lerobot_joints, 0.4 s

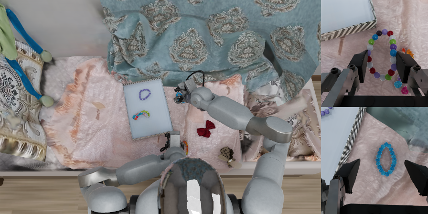R joints -2 63 -57 72 86 -37 21, 620 -40 72, 43 26 -86, 49 -87 -1, 72. L joints 40 -67 43 -109 -84 20 -82, 366 -2 60, 50 -4 -86, -5 -100 2, 41. Camera -25 53 1427, 39 1 -92, 0 -100 -1
{"right_j1.pos": -2.1, "right_j2.pos": 62.6, "right_j3.pos": -56.7, "right_j4.pos": 72.2, "right_j5.pos": 86.1, "right_j6.pos": -37.4, "right_j7.pos": 21.2, "right_grip.pos": 74, "left_j1.pos": 40.0, "left_j2.pos": -67.0, "left_j3.pos": 42.8, "left_j4.pos": -108.8, "left_j5.pos": -83.9, "left_j6.pos": 19.6, "left_j7.pos": -81.9, "left_grip.pos": 42}

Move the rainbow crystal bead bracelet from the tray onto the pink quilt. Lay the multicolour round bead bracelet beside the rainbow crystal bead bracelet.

{"right_j1.pos": 0.5, "right_j2.pos": 64.9, "right_j3.pos": -61.1, "right_j4.pos": 67.3, "right_j5.pos": 87.3, "right_j6.pos": -35.7, "right_j7.pos": 18.4, "right_grip.pos": 75, "left_j1.pos": 41.7, "left_j2.pos": -67.6, "left_j3.pos": 43.8, "left_j4.pos": -102.0, "left_j5.pos": -80.1, "left_j6.pos": 17.8, "left_j7.pos": -76.4, "left_grip.pos": 55}
